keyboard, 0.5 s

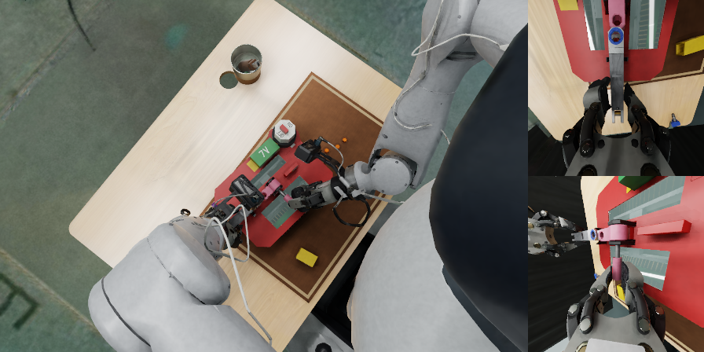R 68 1018 118, -80 56 -19, 45 78 43, 15. L -69 1001 70, 24 94 25, 70 1 -72, 21. Camera 1109, 0 98 17, 100 0 0

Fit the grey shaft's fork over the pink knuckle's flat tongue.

R> x15 L> d3 f1 w4 x21
